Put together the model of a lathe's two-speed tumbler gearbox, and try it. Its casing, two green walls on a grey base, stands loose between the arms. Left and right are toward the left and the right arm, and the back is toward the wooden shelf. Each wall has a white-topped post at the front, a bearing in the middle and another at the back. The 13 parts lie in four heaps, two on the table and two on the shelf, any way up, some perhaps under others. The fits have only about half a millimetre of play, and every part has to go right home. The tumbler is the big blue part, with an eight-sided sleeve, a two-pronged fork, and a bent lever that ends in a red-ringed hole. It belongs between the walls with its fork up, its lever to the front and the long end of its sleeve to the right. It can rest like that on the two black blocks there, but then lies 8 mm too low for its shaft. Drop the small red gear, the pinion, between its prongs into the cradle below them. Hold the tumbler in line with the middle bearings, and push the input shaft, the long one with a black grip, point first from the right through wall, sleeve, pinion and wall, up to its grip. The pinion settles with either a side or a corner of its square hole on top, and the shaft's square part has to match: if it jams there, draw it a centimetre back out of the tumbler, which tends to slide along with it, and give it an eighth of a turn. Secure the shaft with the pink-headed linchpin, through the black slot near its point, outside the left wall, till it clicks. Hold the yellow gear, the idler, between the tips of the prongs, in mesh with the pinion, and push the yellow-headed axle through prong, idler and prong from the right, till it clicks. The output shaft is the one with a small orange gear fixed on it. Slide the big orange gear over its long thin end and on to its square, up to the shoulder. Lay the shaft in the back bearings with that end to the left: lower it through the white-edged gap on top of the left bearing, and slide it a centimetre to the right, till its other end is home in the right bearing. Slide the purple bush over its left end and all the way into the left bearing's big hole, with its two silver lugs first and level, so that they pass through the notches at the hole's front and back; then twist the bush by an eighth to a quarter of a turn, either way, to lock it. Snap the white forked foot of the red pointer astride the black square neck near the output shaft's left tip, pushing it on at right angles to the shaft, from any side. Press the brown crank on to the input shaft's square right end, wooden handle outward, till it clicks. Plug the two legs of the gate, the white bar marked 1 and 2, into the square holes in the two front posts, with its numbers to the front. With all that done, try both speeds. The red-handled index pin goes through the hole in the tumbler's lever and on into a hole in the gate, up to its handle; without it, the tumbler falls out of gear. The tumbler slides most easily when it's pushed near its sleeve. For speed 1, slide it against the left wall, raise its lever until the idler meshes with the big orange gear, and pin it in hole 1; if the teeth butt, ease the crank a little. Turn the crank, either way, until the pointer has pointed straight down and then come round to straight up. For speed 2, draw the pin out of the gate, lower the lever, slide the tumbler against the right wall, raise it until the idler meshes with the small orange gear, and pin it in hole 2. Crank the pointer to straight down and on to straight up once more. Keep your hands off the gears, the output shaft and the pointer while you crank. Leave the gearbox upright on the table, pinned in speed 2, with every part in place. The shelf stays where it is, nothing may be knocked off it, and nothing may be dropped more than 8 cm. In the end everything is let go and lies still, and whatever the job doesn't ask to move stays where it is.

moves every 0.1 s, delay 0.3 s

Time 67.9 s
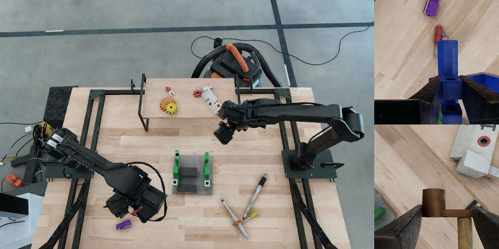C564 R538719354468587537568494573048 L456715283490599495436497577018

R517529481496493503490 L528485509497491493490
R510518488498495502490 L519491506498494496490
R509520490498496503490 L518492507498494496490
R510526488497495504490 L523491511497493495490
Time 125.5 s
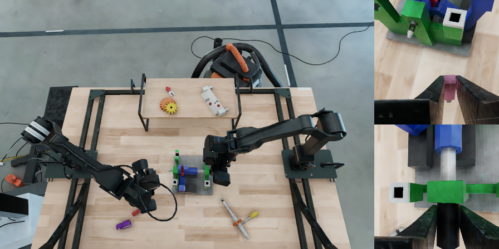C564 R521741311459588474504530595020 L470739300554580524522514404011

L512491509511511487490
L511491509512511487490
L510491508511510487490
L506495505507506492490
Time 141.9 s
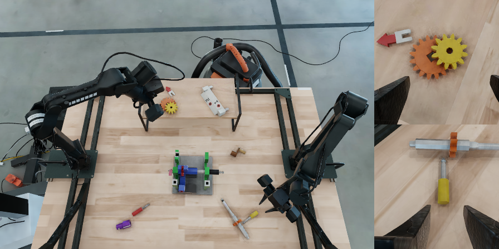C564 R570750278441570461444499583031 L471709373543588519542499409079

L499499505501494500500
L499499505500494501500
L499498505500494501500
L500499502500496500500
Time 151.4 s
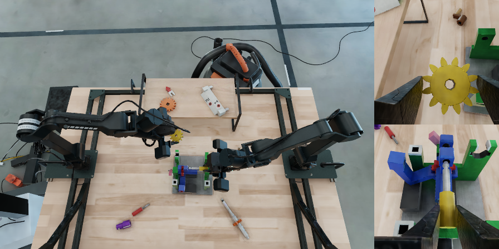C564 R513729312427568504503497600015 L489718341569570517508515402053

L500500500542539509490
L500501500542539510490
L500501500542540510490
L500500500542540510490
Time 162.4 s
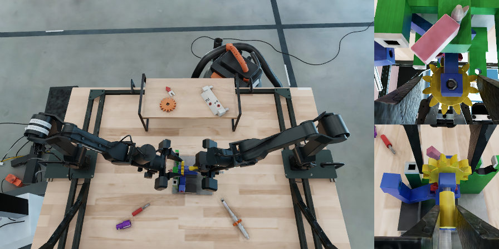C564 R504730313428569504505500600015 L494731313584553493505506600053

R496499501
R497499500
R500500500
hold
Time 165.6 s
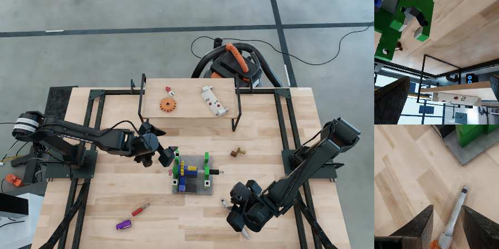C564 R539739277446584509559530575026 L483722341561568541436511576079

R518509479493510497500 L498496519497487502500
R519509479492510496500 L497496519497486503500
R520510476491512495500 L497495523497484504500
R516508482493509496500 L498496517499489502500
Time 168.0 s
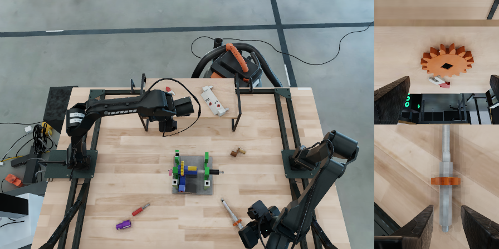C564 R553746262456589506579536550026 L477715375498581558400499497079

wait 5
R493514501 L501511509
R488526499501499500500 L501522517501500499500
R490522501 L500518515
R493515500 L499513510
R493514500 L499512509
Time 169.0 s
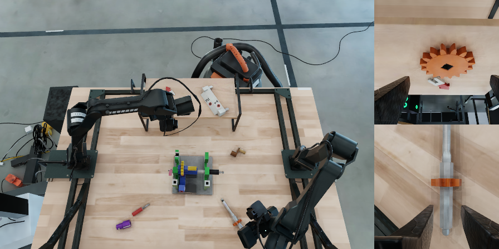C564 R551749262455589506579536550026 L477717377498581558400501496079

R494512500 L498511508
R496509501 L500507505
R499505501500500500481 L500503502500500501479
R499503500500500500481 L499502501500500501479
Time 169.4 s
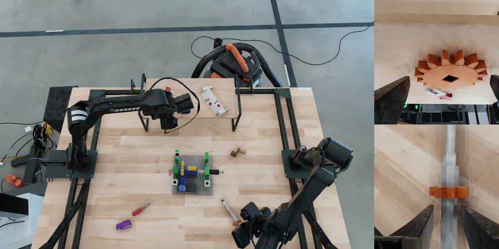C564 R548756262455589507579535550026 L477724382499581559400501496079

R500501500500500500488 L500501501500500500486
R500501500500500500492 L500501501500500500489
R500501501500500500492 L499501501500500500489
R500501501500500499492 L499501500500500500489
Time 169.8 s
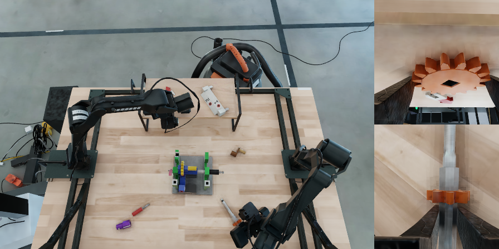C564 R547757262455589507579536550016 L477724382499581559400501496070

R501492500 L499493500
R501484500 L499485499
R500478500 L500478500
R499476499 L499476500
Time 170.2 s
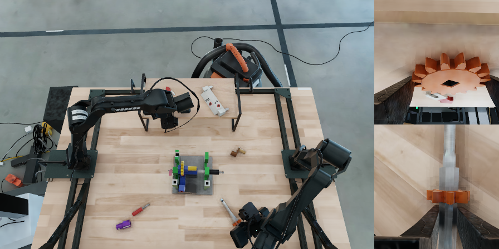C564 R547757262456590507579535550016 L477724382499581559400501497070

R499485500 L500484500
R499493500 L500494500
hold
hold
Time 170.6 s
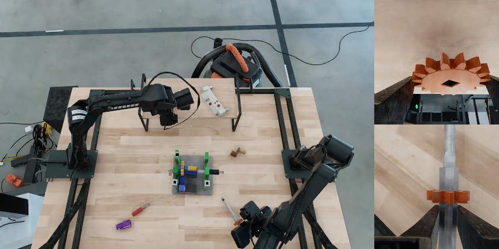C564 R547750262456590507579535551016 L477717382498581558400500497070

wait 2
L499498495495495496490
L498496489490490492490
L498496486487488490490
L497497485487488490490
L497497485487488490490
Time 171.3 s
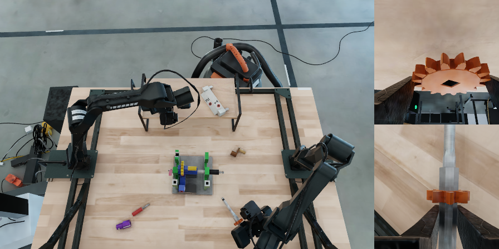C564 R547749262456590507579535551016 L477715380499585553401505490070

L497497484487488490490
L497498484487488490490
L497499483487488491490
L497499482487488491490
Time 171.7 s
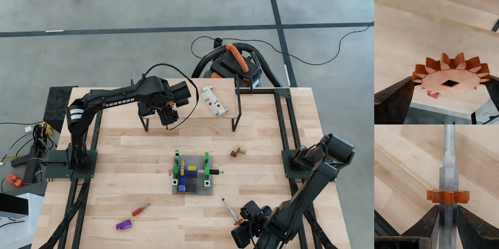C564 R547749262456590506579535551016 L476715375502592539404513474070

L497499482487488490490
L497500482487488490490
L496501482487488490490
L497502481487488490490
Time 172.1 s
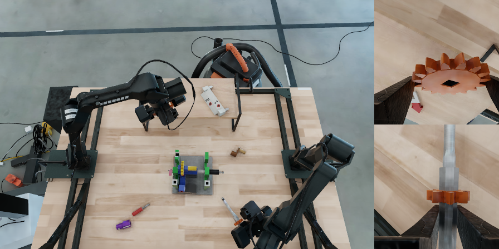C564 R547749262456590506579535551016 L474714368508597524413518455070

L497502481487489491490
R495489507503496499490 L497502483489490492490
R490478516506492498490 L497501486491491493490
R486471519506491498490 L498502488491492493490
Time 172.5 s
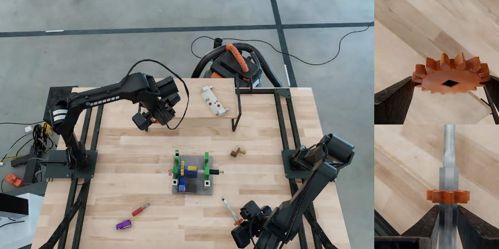C564 R547749262456590506579535550016 L473714360518598509424520438070

R486474522507491497490 L498502488491492494490
R484475522506490497490 L498503487491492494490
R484476523506490496490 L497502487492492494490
R484478524507490496490 L498502487492492493490
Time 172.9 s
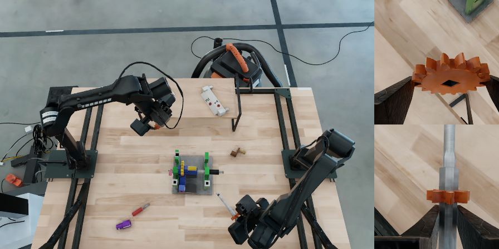C564 R543739269458590508574528561016 L472715354528596498436517425070

R483480527507490497490 L498503488491492493490
R482482526507491497490 L498503488491492494490
R481484527507490497490 L497503488491492494490
R481485528507490497490 L497503487491492493490
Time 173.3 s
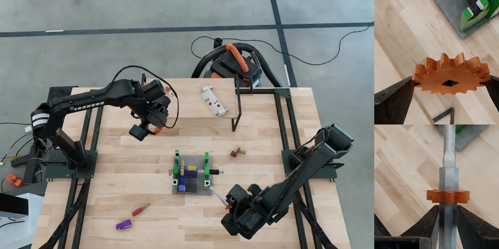C564 R537732277462592510567519572016 L471716349536593492446514417070

R482488527507490496490 L498503488492492493490
R481490528507490496490 L498504488492492494490
R480491528507490496490 L498504488491492494490
R481492528507490497490 L498504488491493494490
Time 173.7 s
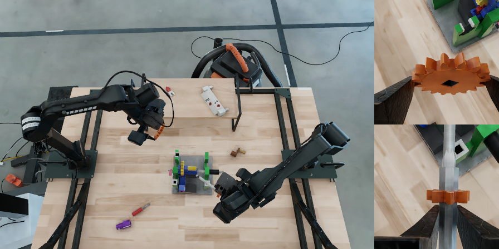C564 R528725289465593514555508583016 L470717344547587486458508410070

R481494528507490497490 L498504488491492494490
R480495529508490496490 L498504488491491493490
R481496527507491496490 L498504489491492494490
R481497528507490496490 L498504489491492493490
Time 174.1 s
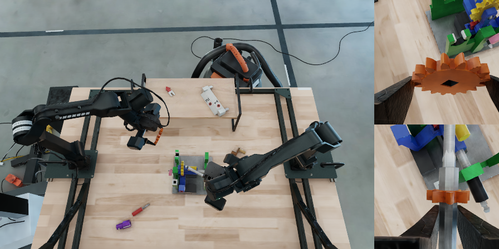C564 R522722299467593517545499589016 L470718340554582482467501405070

R479498529508489497490 L497505488490492493490
R483499525507490497490 L498505490492493494490
R484500524507491497490 L498504491492492494490
R484501523507491497490 L498505491492492494490
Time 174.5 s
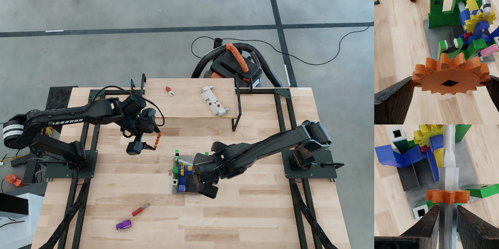C564 R514721310470593521532489594016 L469720335564574480478492403070

R485501522506492497490 L498504492492493495490
R490500514504495498490 L499503494494495497490
R492501510503496498490 L499502495496496497490
R493502510504495498490 L499503495496496496490
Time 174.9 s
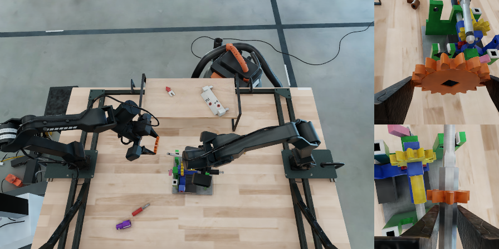C564 R507721321471592526516478596016 L469722331573566479490480402070

R493502510504495498490 L499503496496497497490
R494501508503496499490 L499503497496497498490
R495500506502497499490 L500501498498498498490
R497501506502498499490 L499501498498498498490
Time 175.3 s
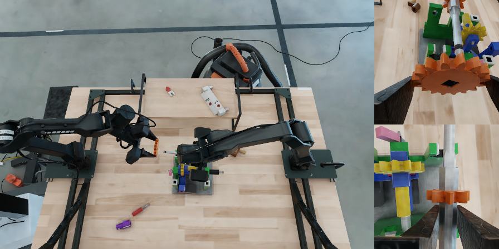C564 R504721324471592528510474596016 L469722329576562480493476403070

R497501505502498499490 L499501498498498499490
R497501504 L499502498498498499490
R496501504501498499490 L500501498498498499490
R497500504 L500502498498498499490
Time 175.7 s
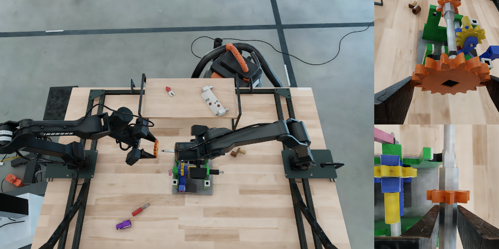C564 R503722327472591529506471596016 L468723329578559480495474404070

R498501503
hold
hold
hold
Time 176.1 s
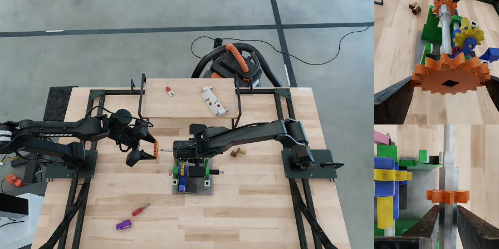C564 R501722328472591530504470595016 L468723328579558481498471404070

hold
L501501501500500499490
L502501502
L507501501
L512501499
L520499499
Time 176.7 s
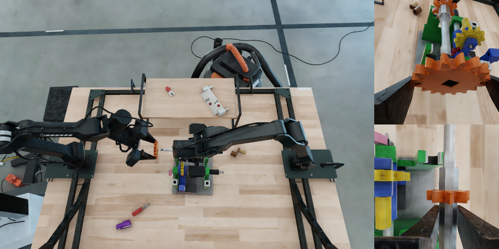C564 R501722328472591530504470595016 L469723328580557481498471404070

L524499500
L523499499
L513499500
L510499500
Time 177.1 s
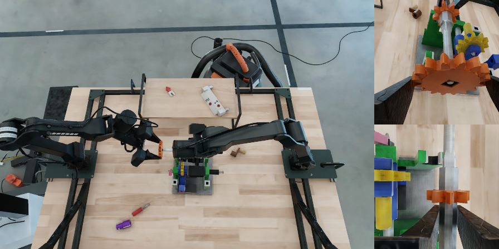C564 R501722328472591530504470595016 L476724328580557481497471404070

L511500500
L511499500
L509500499
L508500500500500499490
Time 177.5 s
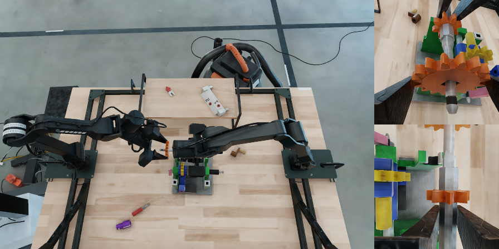C564 R501722328472591530504470595016 L480724328580557481498471404070

L506500500
L505500500
L505500499
L506500499
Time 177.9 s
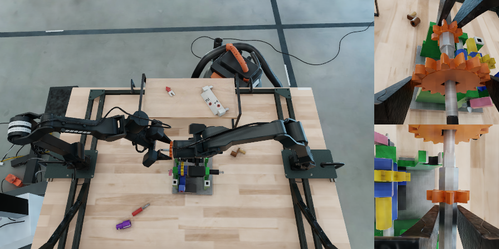C564 R501722328472591530504470595016 L484724328580557481497472404070

L505500500
L503499500
hold
hold
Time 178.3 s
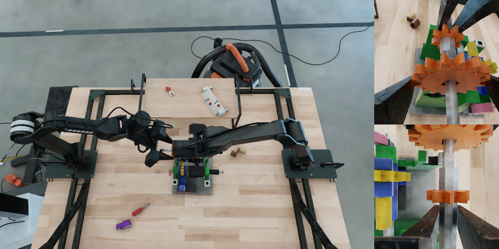C564 R501722328472591530504470595016 L485724328580556481497471404070

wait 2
L502500500
L504500500
L505500500
L503500499
L503500500
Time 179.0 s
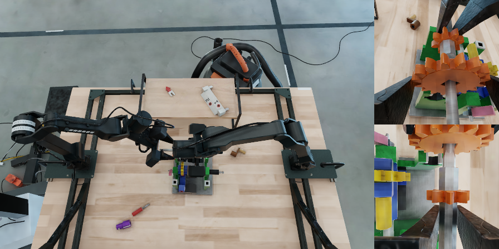C564 R501722328472591530504470595016 L487724328580556481497471404070

L505500500
L505501500
L504499499
L504499500
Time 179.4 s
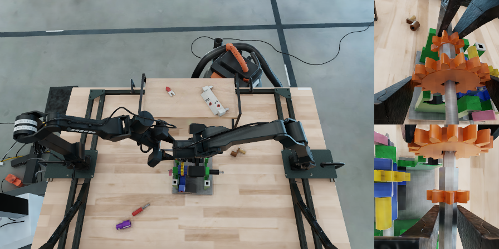C564 R501722328472591530504470595016 L488724328580556481497471404070

L504500500
L505500500
L504500499
L504500499
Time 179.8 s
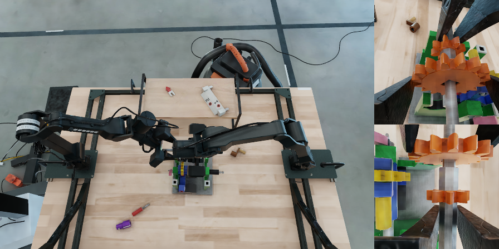C564 R501722328472591530504470595016 L490724328580556481497471404070

L504500500
L505500500
L504500500
L500500500
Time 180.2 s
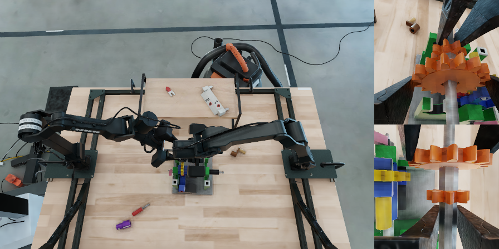C564 R501722328472591530504470595016 L491724327580557481497472404070

L500500500
R498498501
R499499500
hold
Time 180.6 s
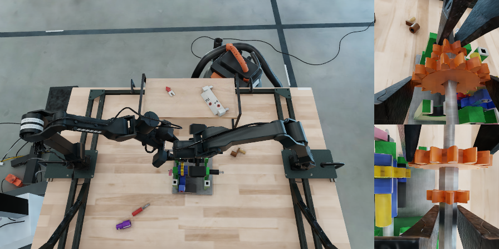C564 R502723328473592530503470595016 L492724327580557481498471404070

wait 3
L501499500500500500514
L500500500500500500511
L501499500500500500508
hold
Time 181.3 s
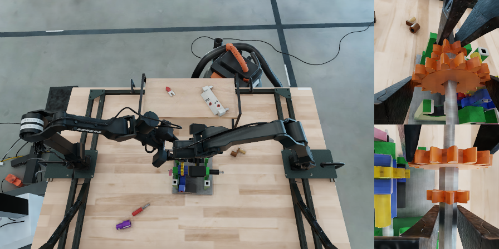C564 R502723328473592530503470595016 L492724327580557481498471404070

hold
hold
hold
hold
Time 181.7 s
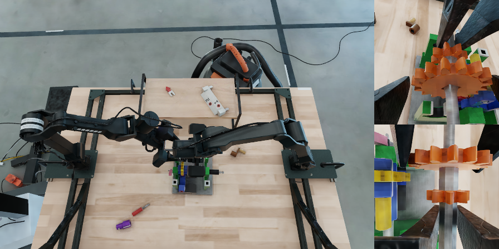C564 R501722328472591530504470595016 L492724327580557481497471404079

L490495502
L481488505
L472485504503503501500
L467486501505507503500
L471493496508512504500
L476499493510515505500
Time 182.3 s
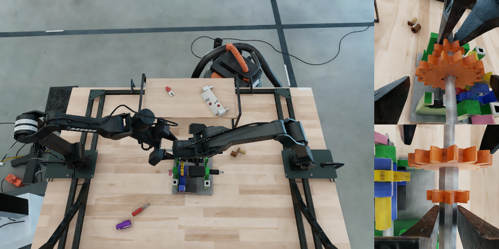C564 R501722328472591530504470595016 L487721329580557481498471404079

L479502491511516504468
L479502490511517504468
L480503489510517504479
L481503489510517504500
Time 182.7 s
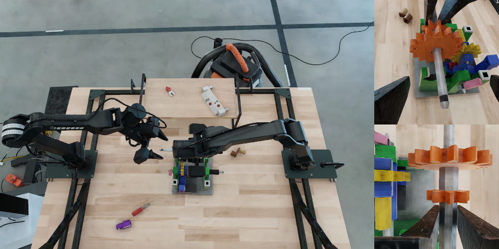C564 R501722328472591530504470595016 L476718327573564475483481403074

L482504488509517504500
L482504488509518504500
L483504487508518503500
L483505487508518503500
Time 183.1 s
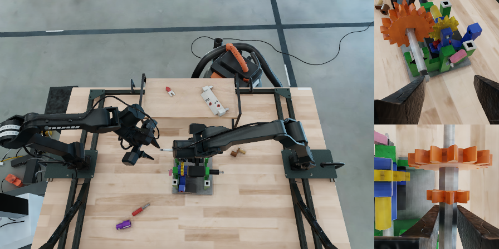C564 R501722328472591530504470595016 L468720323562572468461492408047

L484505487508518502500
L484506487508519502500
L485507486507519503500
L485507485506518503500
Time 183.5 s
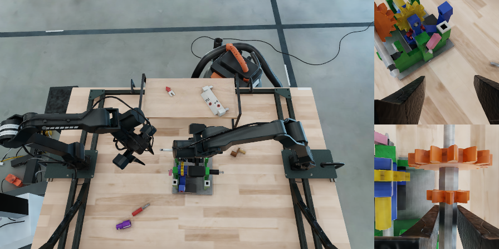C564 R501722328472591530504470595016 L460722317548578461437500422047

L486507485506519502500
L487507485506519502500
L488508485506519502500
L488508484505519502500
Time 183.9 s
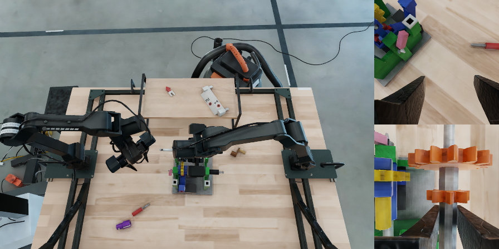C564 R501722328472591530504470595016 L454724311535583457419504442047

L488508484504520502500
L489508484504520502500
L490508483503520501500
L490509483503519501500
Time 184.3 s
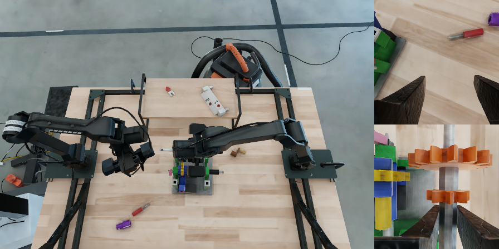C564 R501722328472591530504470595016 L450727306522587456407505463047

L492508483503519502500
L493508483503520502500
L493509483502520502500
L493509483501520502500
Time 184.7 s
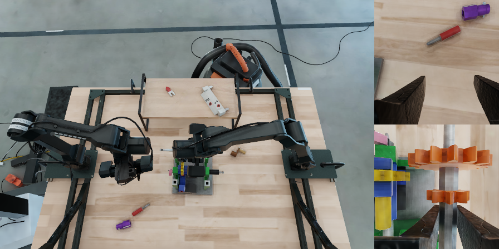C564 R501722328472591530504470595016 L445730299508589455401504489047

L494509482500520502500
L495509482500520501500
L495510483500520502500
L496510483500520502500
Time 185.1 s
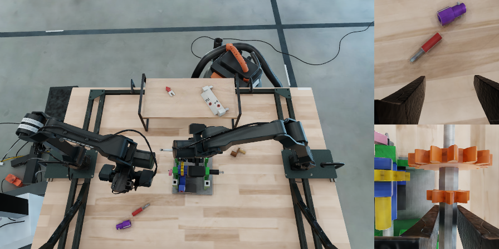C564 R501722328472591530504470595016 L442734292493590457401501517047

L497509482499520502500
L498510482498520502500
L500509483498520502500
L500509482498520503500
